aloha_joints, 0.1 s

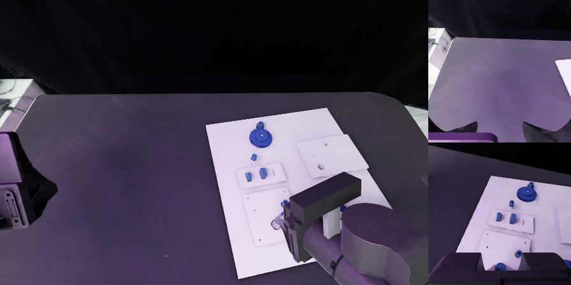R joints 20 68 30 1 0 0, 300 -144 62, 75 27 -60, 33 -94 0, 13. L joints 1 71 71 -42 -1 1, 332 256 214, 74 2 -68, 1 -100 -2, 73. Camera 215 6 491, 55 -5 -84, -8 -100 1
[0.009, 1.246, 1.237, -0.730, -0.013, 0.014, 0.99, 0.342, 1.185, 0.518, 0.018, -0.004, 0.003, 0.17]

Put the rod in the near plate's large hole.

[0.009, 1.246, 1.237, -0.730, -0.013, 0.014, 1.00, 0.349, 1.136, 0.485, 0.030, -0.004, 0.000, 0.00]
